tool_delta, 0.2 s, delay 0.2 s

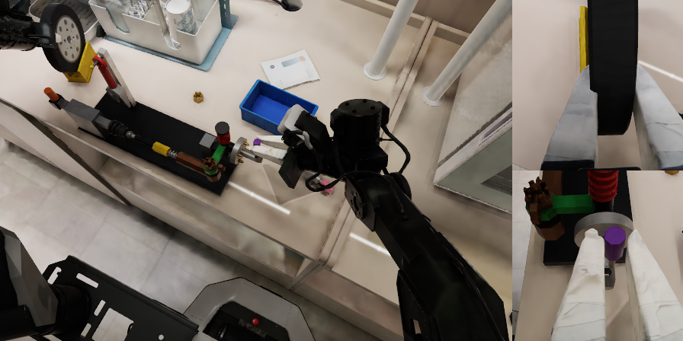R 5 548 283, -81 42 42, 46 0 89, 12. L -432 556 537, 4 77 63, 100 0 -6, 22. Camera 695, 0 92 39, 100 0 0

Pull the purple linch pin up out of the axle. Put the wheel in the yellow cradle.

R500500500500500500488 L489500512500500500523
